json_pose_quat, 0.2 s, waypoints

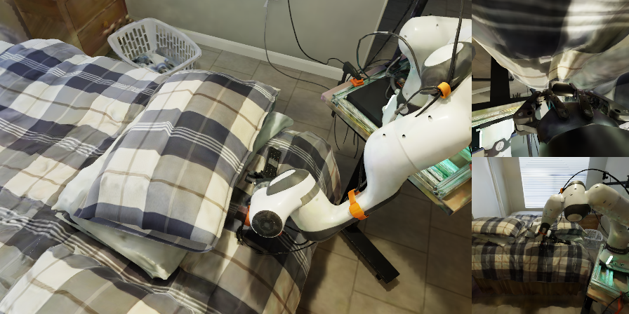R 490 -85 85, -49 -60 -63, 60 -76 26, 49. Camera 908 390 1028, -32 -51 -80, -85 53 0
{"arm": {"position": [0.490, -0.085, 0.085], "rotation": [0.249, 0.869, 0.242, -0.353], "gripper": 0.049}}

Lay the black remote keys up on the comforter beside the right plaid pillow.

{"arm": {"position": [0.500, -0.082, 0.055], "rotation": [0.210, 0.861, 0.264, -0.381], "gripper": 0.008}}
